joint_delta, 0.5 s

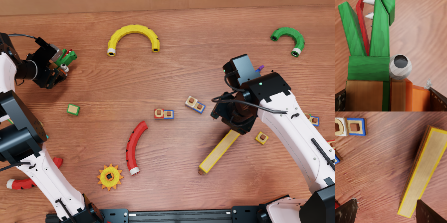R joints 19 87 70 -66 -9 51, 260 -129 152, 5 19 -98, -51 -84 -19, 55. L joints 27 132 106 -53 30 63, 469 393 72, 37 -37 -85, -65 -76 5, 63. Camera 19 24 908, 34 1 -94, -2 -100 -1

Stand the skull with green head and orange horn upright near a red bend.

R485570591508438367499 L453373324585582362459
